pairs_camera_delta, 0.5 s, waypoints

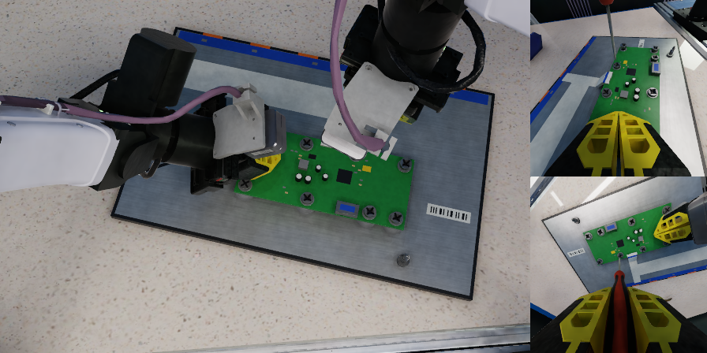R 117 -76 623, -3 35 94, -88 -46 14, 18. L 6 -24 729, 82 14 55, 3 96 -29, 0. Camera 711, 2 -37 -93

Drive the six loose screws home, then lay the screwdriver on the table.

R: position x=-7 y=+1 z=+6 rotation rx=-0.3 ry=-0.9 rz=-1.7 grip=-18 | L: position x=-11 y=+22 z=+17 rotation rx=-4.6 ry=-3.8 rz=+0.9
